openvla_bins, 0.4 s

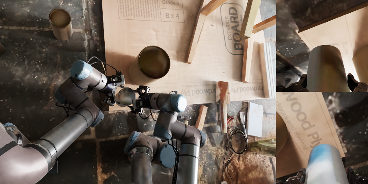R -35 37 1017, -67 -3 74, -30 93 -23, 80. L -90 17 1006, 46 34 82, 30 -93 22, 81. Camera 1118, 27 -14 -95

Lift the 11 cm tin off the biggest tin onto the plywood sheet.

124 131 136 128 128 128 118 125 131 136 128 128 128 119
